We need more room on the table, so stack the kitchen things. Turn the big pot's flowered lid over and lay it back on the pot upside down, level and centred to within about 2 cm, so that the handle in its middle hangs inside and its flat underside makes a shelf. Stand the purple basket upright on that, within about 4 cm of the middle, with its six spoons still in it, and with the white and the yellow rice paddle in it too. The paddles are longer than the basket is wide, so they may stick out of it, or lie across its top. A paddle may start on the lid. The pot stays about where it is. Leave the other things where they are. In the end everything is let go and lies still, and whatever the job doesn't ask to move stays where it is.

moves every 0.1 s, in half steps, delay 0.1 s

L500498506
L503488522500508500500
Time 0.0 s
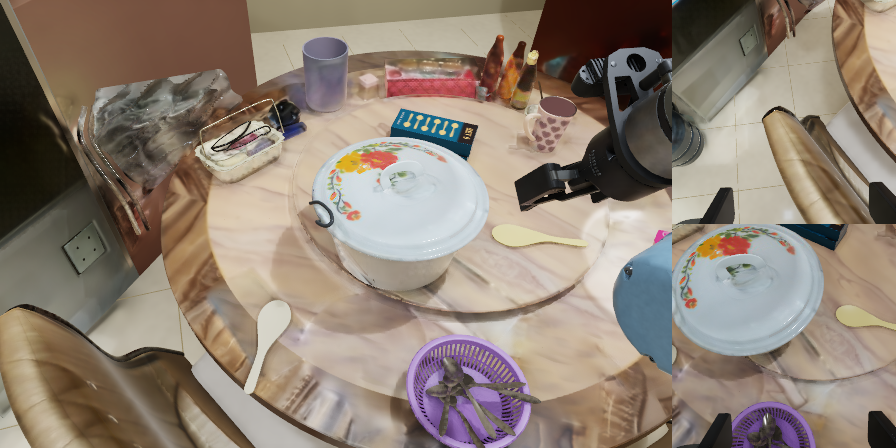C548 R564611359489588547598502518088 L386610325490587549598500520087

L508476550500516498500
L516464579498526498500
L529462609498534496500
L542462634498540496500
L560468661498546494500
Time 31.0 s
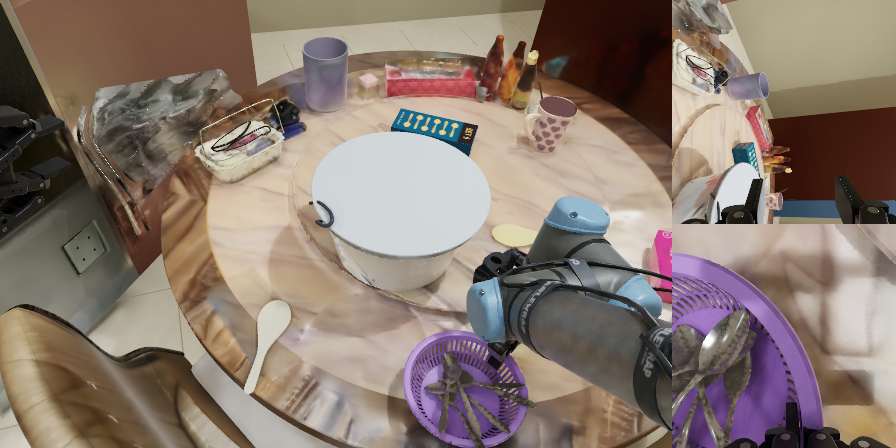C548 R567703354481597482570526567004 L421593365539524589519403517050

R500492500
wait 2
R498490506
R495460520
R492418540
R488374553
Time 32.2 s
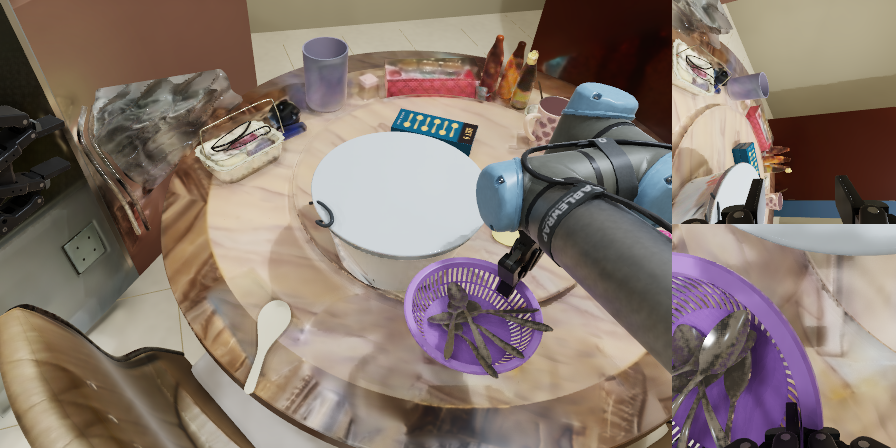C548 R564656365481597482569526567004 L421593365539524589519403517050

R502410494
R500460496
R500488498
hold
hold
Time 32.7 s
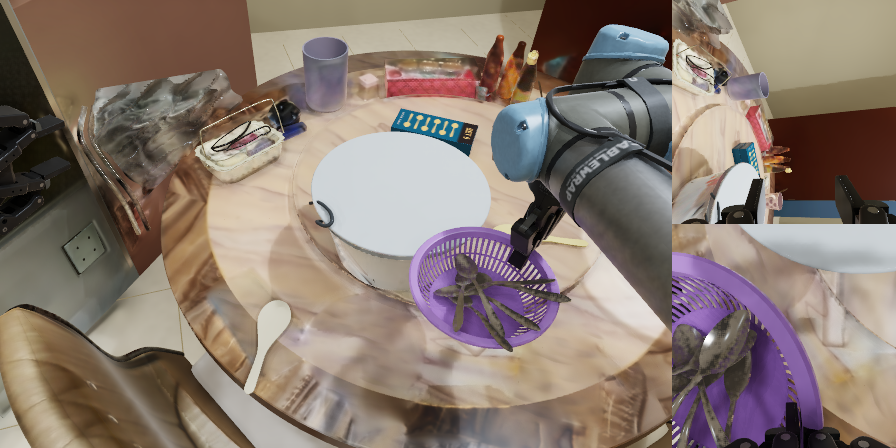C548 R564648366481597482569526567004 L421593365539524589519403517050

hold
R496496510
R490486539
R478476579500498500496
R468470618
R457472648
R452480666500498500496
R446492677500496500496
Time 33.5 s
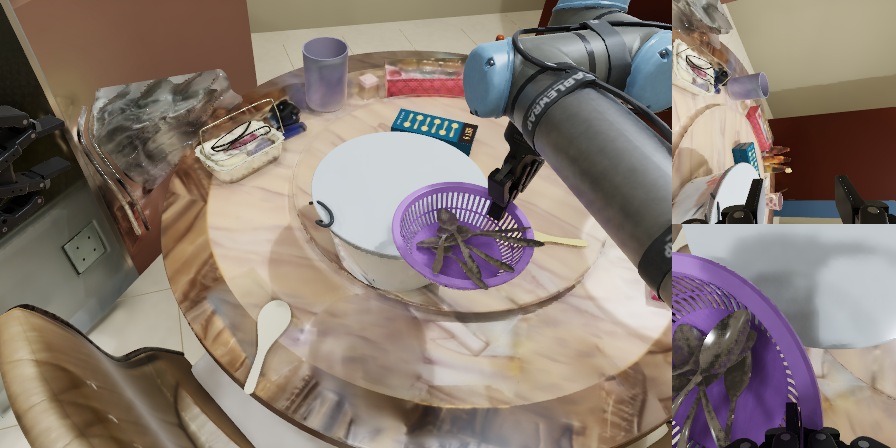C548 R556642395481597482568526568004 L421593365539524589519403517050

R446504675
R448518667
R451528646498498500496
R458534622
R466532592
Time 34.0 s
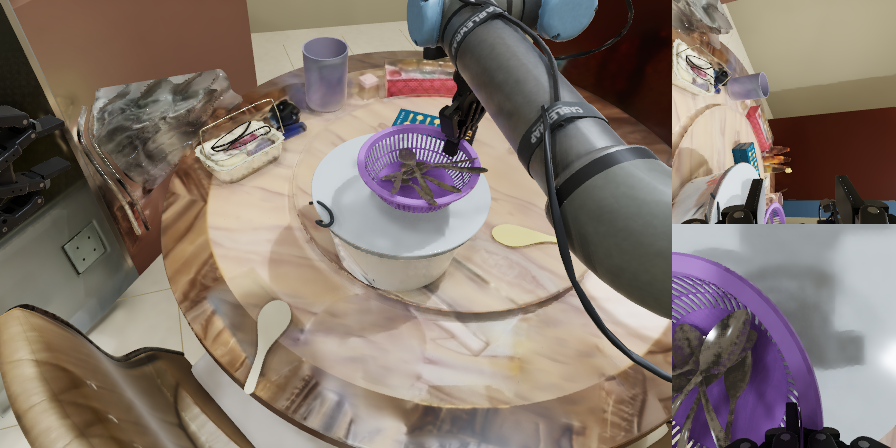C548 R546645427482597482567526569004 L421593365539524589519403517050

R479524557
R489512525
R496504504
hold
hold
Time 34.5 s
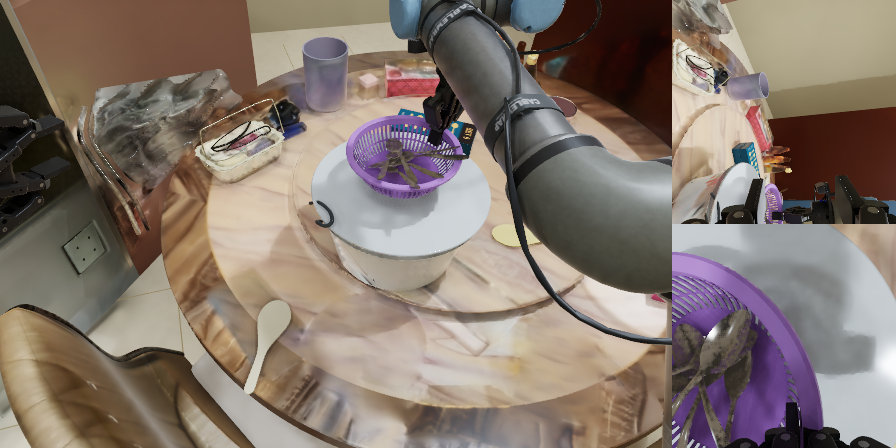C548 R543648434482597481567526570004 L421593365539524589519403517050

hold
R500512500
R500522500
R500526500
R500520500
R500512500
R500506500
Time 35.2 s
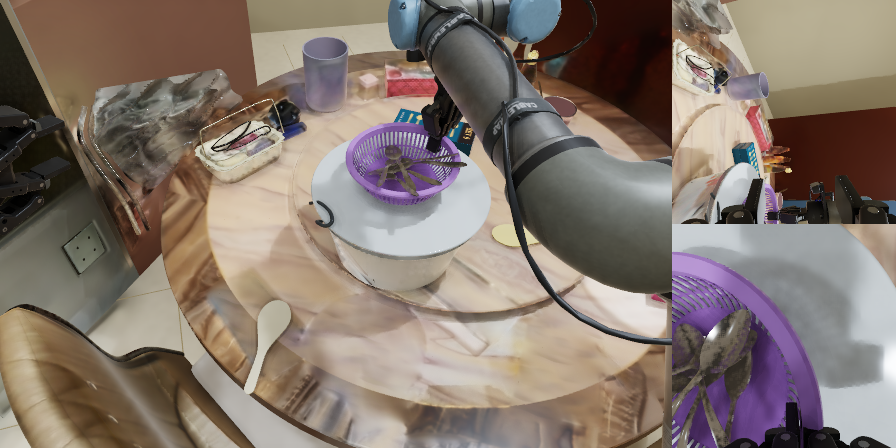C548 R543652434482596481567526569004 L421593365539524589519403517050

R500502500500498500531
R500498500502498500531
R500496502502498500530
R500498502500500500517
R502492502
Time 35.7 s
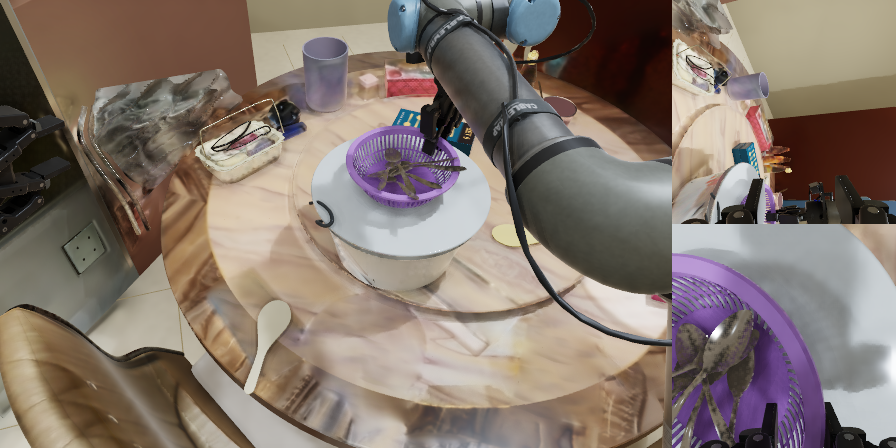C548 R543652434482597481566526570035 L421593365539524589519403517050

R504488502
R506480506
R506476506
R506472508
R506472506
